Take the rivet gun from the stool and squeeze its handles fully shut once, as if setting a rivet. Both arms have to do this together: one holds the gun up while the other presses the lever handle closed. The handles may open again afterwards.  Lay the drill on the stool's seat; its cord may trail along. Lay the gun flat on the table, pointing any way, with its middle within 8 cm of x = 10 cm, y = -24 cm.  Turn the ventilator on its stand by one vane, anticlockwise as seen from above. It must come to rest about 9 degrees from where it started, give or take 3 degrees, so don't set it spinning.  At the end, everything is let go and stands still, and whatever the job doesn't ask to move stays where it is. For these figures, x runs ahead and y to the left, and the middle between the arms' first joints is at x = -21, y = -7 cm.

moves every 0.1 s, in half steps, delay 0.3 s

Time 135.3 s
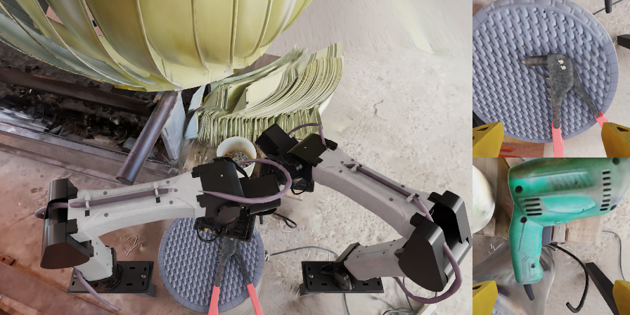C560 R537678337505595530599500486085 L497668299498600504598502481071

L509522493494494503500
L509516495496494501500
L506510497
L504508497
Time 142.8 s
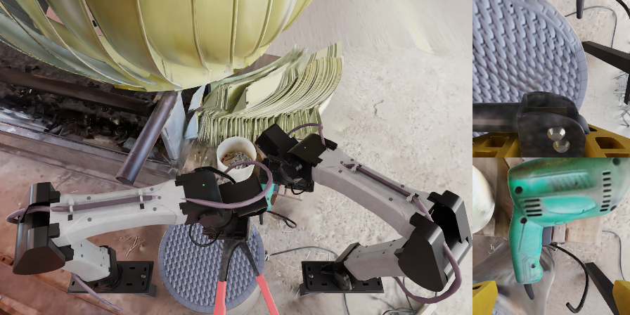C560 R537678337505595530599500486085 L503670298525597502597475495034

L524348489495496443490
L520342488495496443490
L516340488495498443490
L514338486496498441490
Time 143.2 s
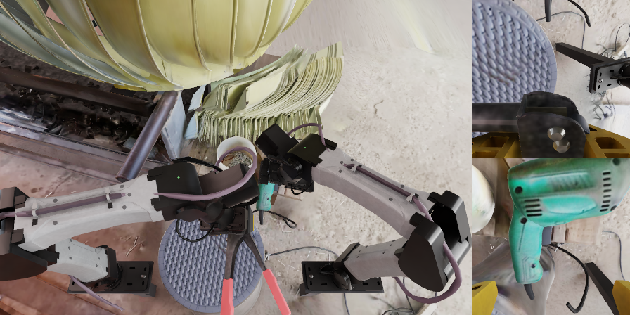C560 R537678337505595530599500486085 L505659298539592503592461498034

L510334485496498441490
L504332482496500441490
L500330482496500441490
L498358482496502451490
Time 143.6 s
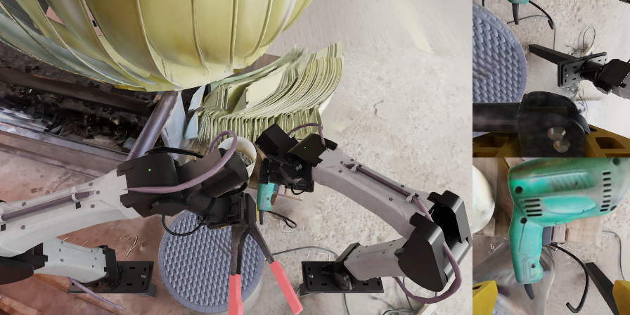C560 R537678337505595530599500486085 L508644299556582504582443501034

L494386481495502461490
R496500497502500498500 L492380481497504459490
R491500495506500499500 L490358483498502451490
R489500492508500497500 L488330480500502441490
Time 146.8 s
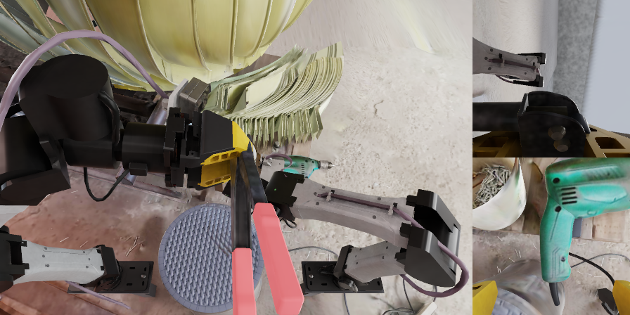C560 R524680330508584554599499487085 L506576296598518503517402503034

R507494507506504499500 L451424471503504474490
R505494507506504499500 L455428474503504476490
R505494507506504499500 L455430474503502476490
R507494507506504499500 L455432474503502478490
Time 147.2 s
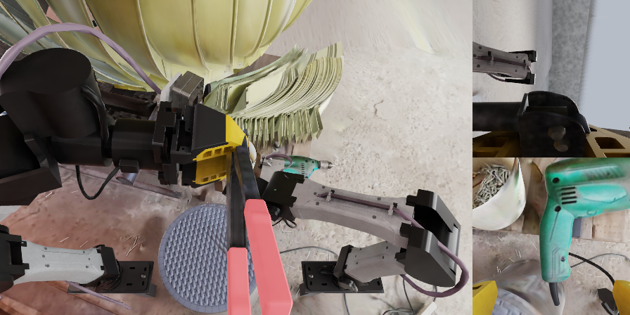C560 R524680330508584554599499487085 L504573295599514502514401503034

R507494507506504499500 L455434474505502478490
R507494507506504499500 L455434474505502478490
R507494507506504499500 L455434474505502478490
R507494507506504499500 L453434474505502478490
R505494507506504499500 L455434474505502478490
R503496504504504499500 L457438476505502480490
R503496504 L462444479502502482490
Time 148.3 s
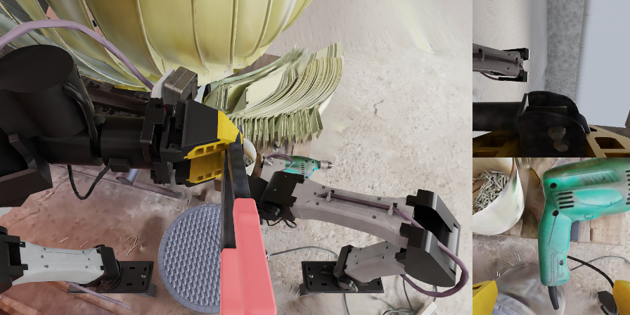C560 R525680330509582556599499485085 L503570294599511502511401503034

R501558506502502500500 L468456482502502486490
R506554503 L468456484502502486490
R511560506497504494500 L468456484502502486490
R504562515 L468456484502502486490
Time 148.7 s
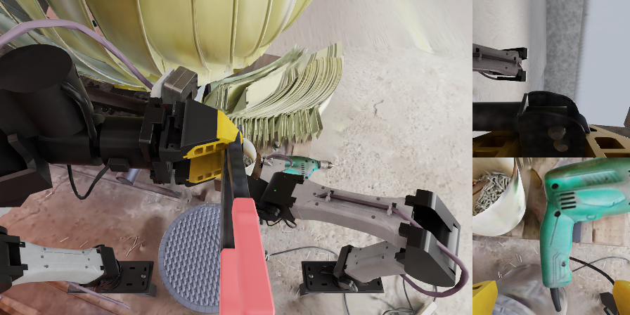C560 R524682331508582557599501485085 L503569294599510502510401503034

R508576519498506498500 L468456482502500486490
R517574520499506494500 L468456482504500486490
R516550516499504496500 L468456484504500486490
R514540518 L468456486504500486490
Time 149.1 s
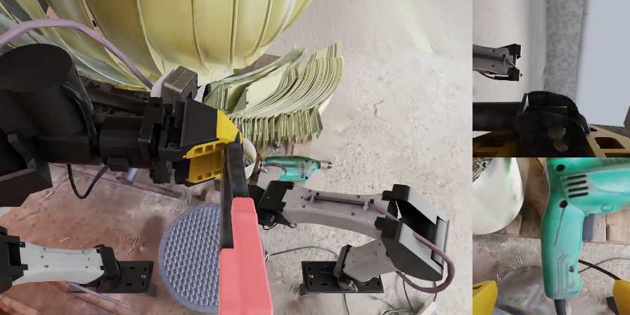C560 R524693332508582557599501484085 L503569294599510502510401503034

R510534519 L468456484504500486490
R512534518497500494500 L468456484502500486490
R512532514497498494500 L468458484502500486490
R508526515 L470458484502500486490
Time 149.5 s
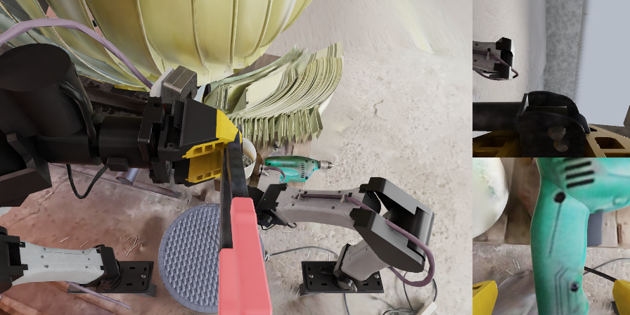C560 R525701335510582557598502481085 L503569294600510502510401503034

R508522513 L470458484502500486490
R509518509497498496500 L470458484504500486490
R509518509497498496500 L470458484504500486490
R507514507 L470458484504500486490
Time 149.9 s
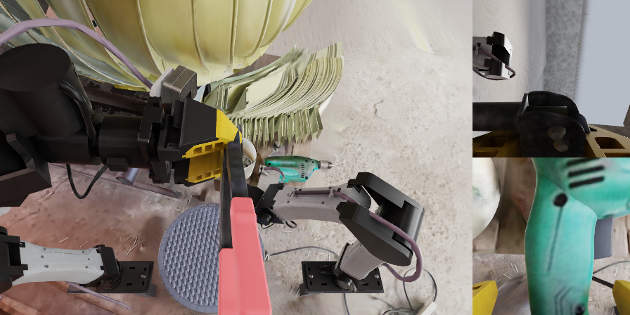C560 R525706337511581557598501480085 L503569294600510502510401503034

R507510505 L468458484504500486490
R506506503496498497460 L470458484504500486490
R504506503496498497460 L472460486502500486490
R502506500496498499460 L476466487502500488490
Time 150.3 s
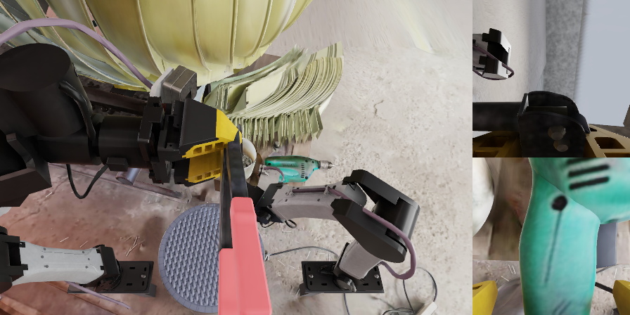C560 R526707338511581557598500480085 L503569294600510502510401503034

R498504500496498499460 L479470489501500490490
R498504500496498499460 L479472489501500492490
R498504500496498499460 L481474491501500492490
R496498503 L481474489501500492490
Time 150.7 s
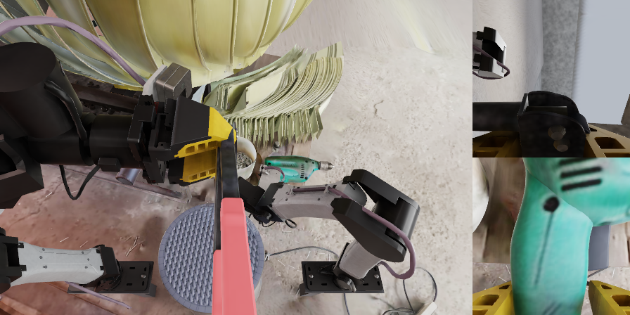C560 R527708338512581557598499480049 L501567294600507502507400502034

R493492505 L483476490501500492490
R491492507 L483478492501500492490
R489492507 L483478492501500492490
R489492507 L483478492501500492490
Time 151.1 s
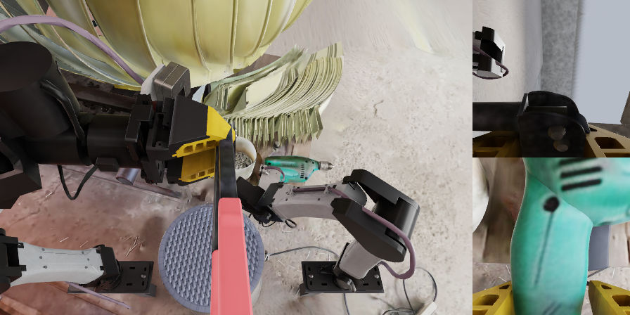C560 R527708338512581557598499480049 L501567293600507502507400502034

R491492507 L483478492501500492490
R489492507 L483478492501500492490
R491492507 L483478492501500492490
R489492507 L483478490501500492490
R489492507 L485480492501500494490
R489492507 L489486494
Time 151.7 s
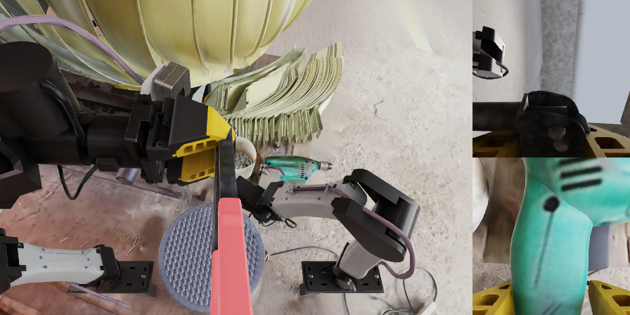C560 R527708338512582556598499480049 L501566293600507502507400502034

R489492507 L494490497
R489492507 L496492497
R491494507 L496492499
R493494505 L496492499
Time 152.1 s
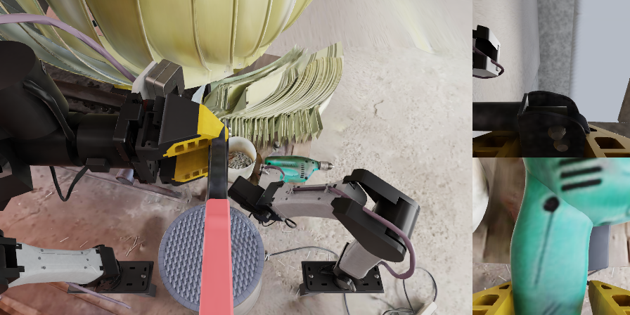C560 R527707338513582556598499480049 L499565293600505502505400501034

R493494505 L496492499
R493494505 L496492497
R493494505 L496492497
R493494505 L496492499
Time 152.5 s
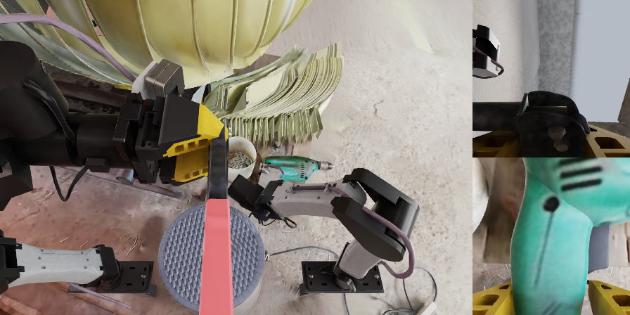C560 R527707338513583555598498480049 L499565293600505502505400501034

R493496505 L496492499
R493496505 L496492499
R493496505 L496492499
R493496505 L496492499
R493496505 L496492499
R495488505497498504490 L496492499
R497480508491500505490 L496492499
R501464508481500508490 L496492499
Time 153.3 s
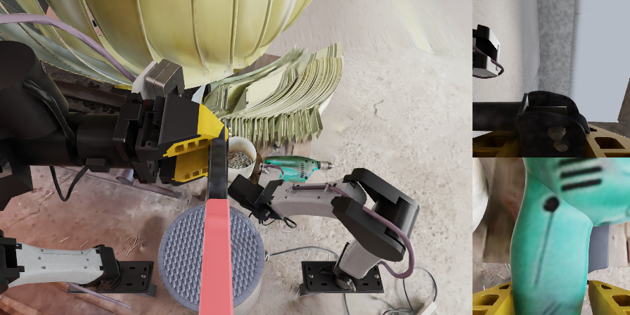C560 R527707338513583555598498480049 L499565293600505502505400501034

R505452511474500511490 L496492499
R508442513472502512490 L496492499
R510436515474504515490 L496494499
R512432520476504513490 L498496500
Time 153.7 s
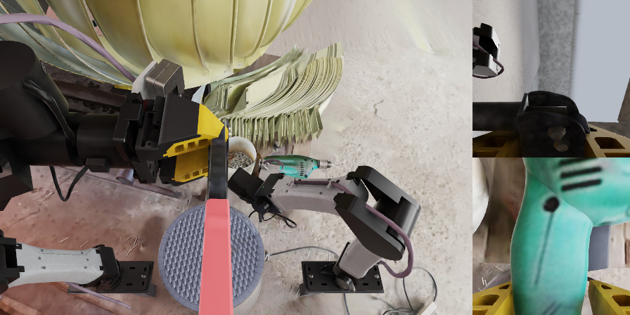C560 R527705339512589544598495482049 L499565293600504502504400501034

R513426522478506513490 L498496500
R512424528480506512490 L496496501
R511422538483506510490 L496496501
R508424545483506510490 L498496500
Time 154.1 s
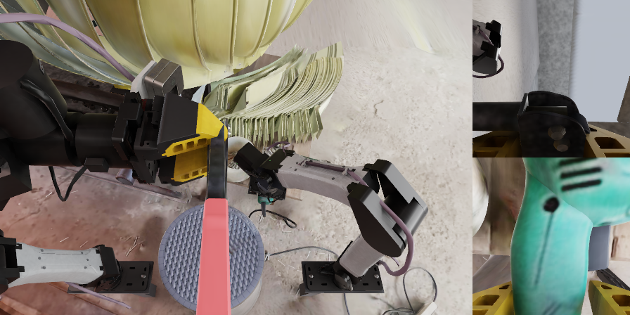C560 R528700339507597524599497483049 L499564293600504502504400501034

R506426545478504511490 L498496498
R505420537480504512490 L498496500
R504412529483502510490 L498496500
R501386506499500506490 L496496499
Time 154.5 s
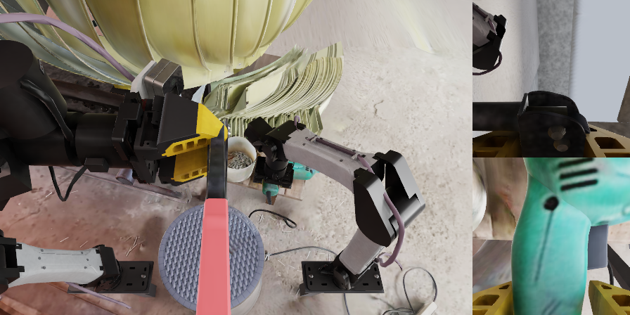C560 R530692341503600501598498482049 L499564293600504502504400501034

R501362490516500502490 L498496500
R496374467526494501490 L498496500
R493392447532488502490 L498496500
R492404434532486502490 L498496502
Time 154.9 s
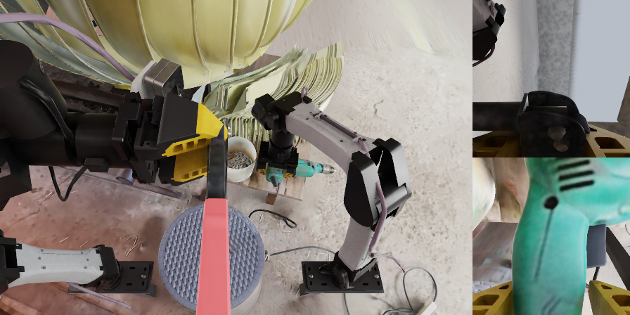C560 R531682343499599485599498484049 L499564293600504502504400501034

R496424423528486502490 L498496502
R505450416525488497490 L498496500
R508466412521488495490 L498496500
R514470443521498495490 L496496499
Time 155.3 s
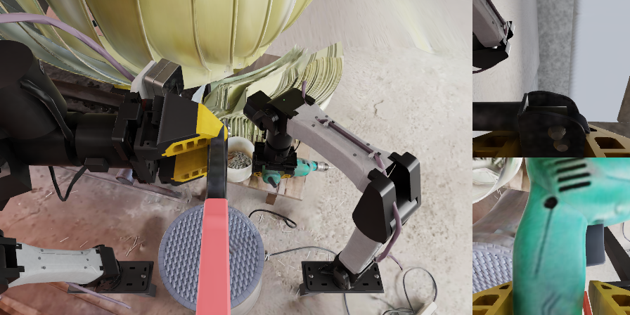C560 R525669333497600491600503498049 L499564293600504502504400501034

R509468451523498497490 L498496502
R501468446525498497490 L498496502
R495470433525494497490 L498496500
R498468451522500501490 L498496500
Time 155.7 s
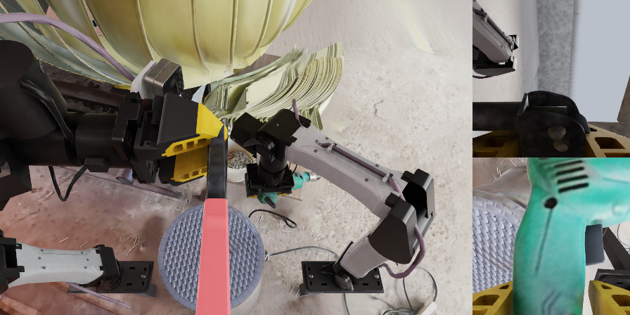C560 R522669320499600492599502511049 L499564293600504502504400501034

R496470457520496503490 L496496499
R492472457520490503490 L498496500
R491474459520488503490 L498496500
R480474453518484504490 L498496500
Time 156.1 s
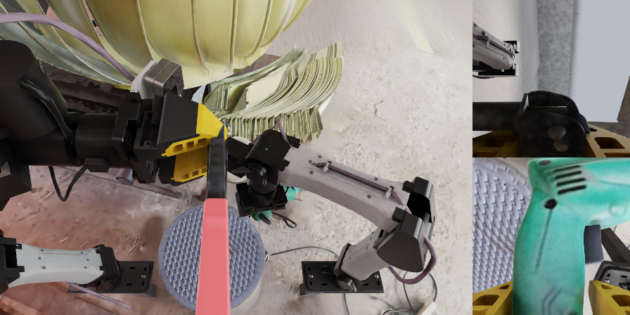C560 R517668309501600494598501522049 L499564293600504502504400501034

R472474454515482506490 L498496500
R467474457515484506490 L498496500
R455474458515482506490 L496496501
R447474457515482508490 L498496502
